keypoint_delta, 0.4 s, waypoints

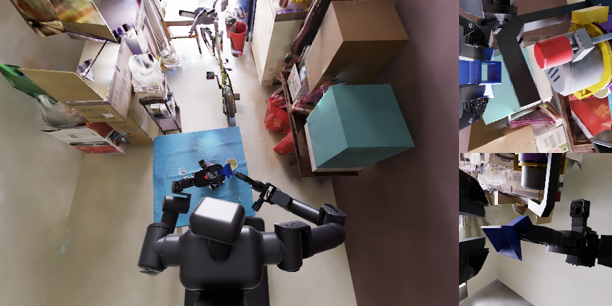R 40 1038 263, -84 -33 43, 22 -93 -29, 27. L -46 1008 269, 87 34 36, -25 -34 91, 28. Camera 1341, -1 94 35, 100 1 0

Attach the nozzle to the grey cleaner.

R463486518499505502501496499 L500500500506508476492489526
